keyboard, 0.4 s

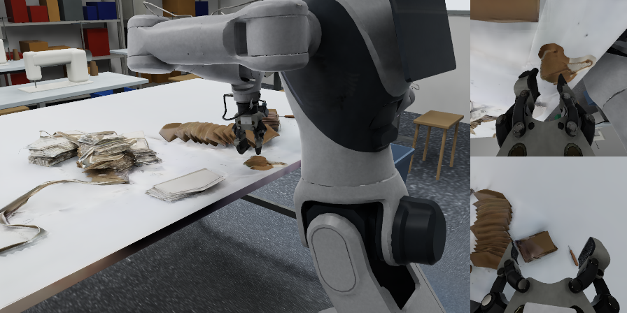R 128 260 1543, -71 61 36, 44 -2 90, 121. L 46 416 1142, 8 100 -3, 92 -8 -39, 33. Camera 451, 0 35 93, 100 0 0

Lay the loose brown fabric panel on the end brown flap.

L> a6 f4 w5 e1 x1
